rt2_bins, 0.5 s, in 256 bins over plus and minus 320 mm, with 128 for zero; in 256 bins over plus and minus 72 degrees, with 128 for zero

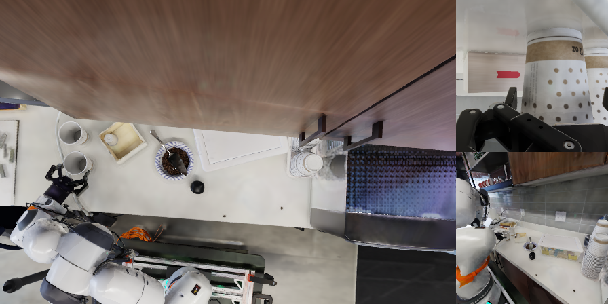R 394 475 62, 87 -33 -38, 36 93 1, 88. Camera 350 -92 1560, 11 1 -99, 13 -99 1

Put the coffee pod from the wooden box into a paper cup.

0 124 126 171 148 147 108 12
